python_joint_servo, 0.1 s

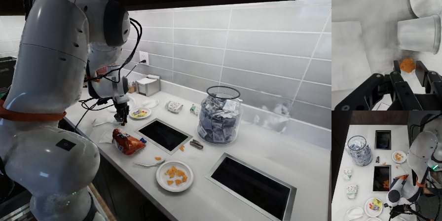R joints 26 31 20 -119 -21 147 120, 404 424 21, 1 0 -100, 87 49 0, 30. Camera 16 -346 574, 60 62 -50, 72 -70 -1
arm.servo_j([0.450, 0.541, 0.350, -2.069, -0.359, 2.568, 2.102])
arm.gripper.move(0.030)

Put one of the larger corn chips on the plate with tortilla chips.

arm.servo_j([0.431, 0.506, 0.362, -2.077, -0.327, 2.546, 2.080])
